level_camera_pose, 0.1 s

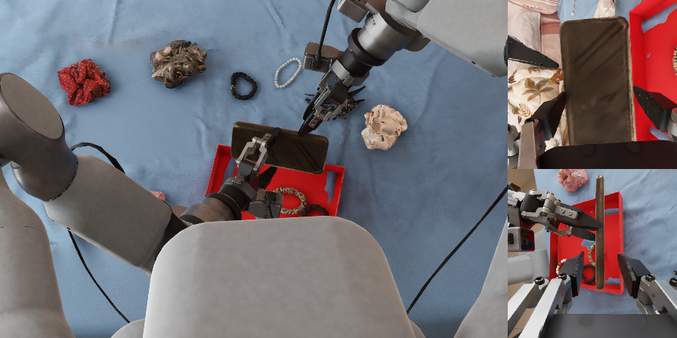R 86 1154 526, -47 82 -32, 19 45 87, 43. L 37 1211 505, 48 42 77, -6 89 -45, 79. Camera 1327, 0 93 36, 100 0 0
R522788382453582468519545587043 L509803376548542577494589455079

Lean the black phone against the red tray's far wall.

R519794380453582467519546587044 L509803376548543577494589455038
